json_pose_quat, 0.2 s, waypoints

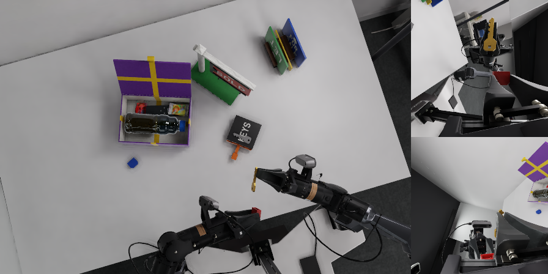R 202 -31 375, 54 81 20, 26 7 -96, 9. L 103 22 383, 5 -97 -25, -25 -25 93, 31. Camera 223 105 1470, 10 -2 -99, -27 -96 -1
{"right": {"position": [0.202, -0.031, 0.375], "rotation": [0.719, -0.618, 0.129, -0.290], "gripper": 0.009}, "left": {"position": [0.103, 0.022, 0.383], "rotation": [0.605, 0.786, -0.084, 0.099], "gripper": 0.031}}

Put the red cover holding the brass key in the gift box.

{"right": {"position": [0.189, -0.043, 0.398], "rotation": [0.761, -0.575, 0.128, -0.272], "gripper": 0.000}, "left": {"position": [0.109, 0.013, 0.396], "rotation": [0.619, 0.773, -0.099, 0.097], "gripper": 0.019}}
